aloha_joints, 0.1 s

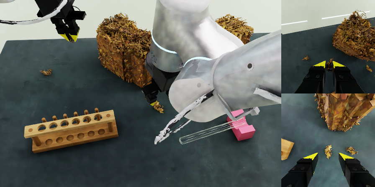R joints 47 -56 -25 110 -34 56 28, 621 -26 60, 21 12 -97, 51 -86 0, 52. L joints -16 -46 18 68 31 26 -1, 764 240 182, 16 -10 -98, -23 -97 6, 13. Camera 90 17 692, 66 2 -75, 0 -100 -3
[-0.285, -0.798, 0.312, 1.182, 0.535, 0.462, -0.010, 0.15, 0.814, -0.975, -0.438, 1.911, -0.593, 0.974, 0.482, 0.61]

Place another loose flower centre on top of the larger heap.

[-0.321, -0.918, 0.283, 1.020, 0.506, 0.409, -0.063, 0.00, 0.815, -0.975, -0.438, 1.911, -0.593, 0.973, 0.482, 0.62]
